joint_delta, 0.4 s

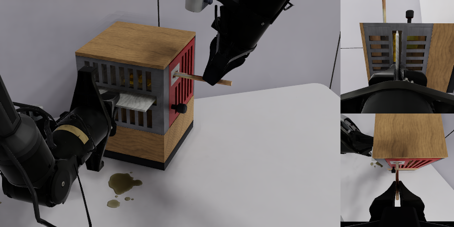R joints 6 104 -78 26 48 -60, 418 -183 166, 30 36 -88, 77 -64 0, 6. L joints -37 134 -63 0 -68 -89, 455 -30 130, 80 -60 -2, -2 1 -100, 4. Camera -233 103 509, 82 -27 -50, -32 -95 0

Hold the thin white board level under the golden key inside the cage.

R503503495497500504494 L500500500500500500496
